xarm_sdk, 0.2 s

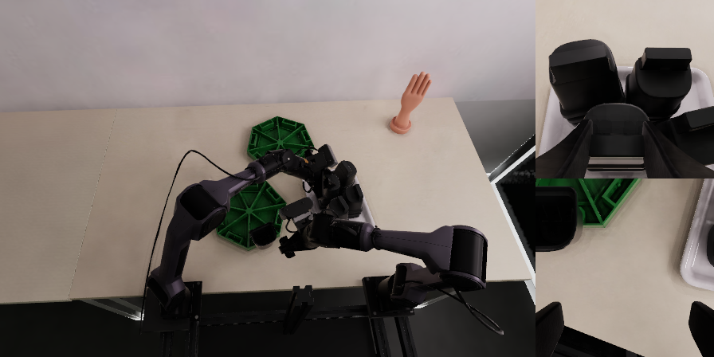R 129 -55 151, 25 10 -96, 42 -91 1, 94. L 323 -148 146, 13 -71 -69, -99 -16 -2, 39. Camera -178 41 1010, 50 0 -86, -1 -100 -1
right.set_servo_cartesian([128.5, -55.4, 151.5, 179.2, -15.3, 24.9])
right.set_gripper_position(798)
left.set_servo_cartesian([322.8, -148.0, 146.3, -178.3, -46.1, -82.0])
left.set_gripper_position(334)

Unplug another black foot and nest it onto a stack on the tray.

right.set_gripper_position(804)
left.set_servo_cartesian([322.9, -144.8, 135.1, -179.7, -45.5, -80.6])
left.set_gripper_position(231)
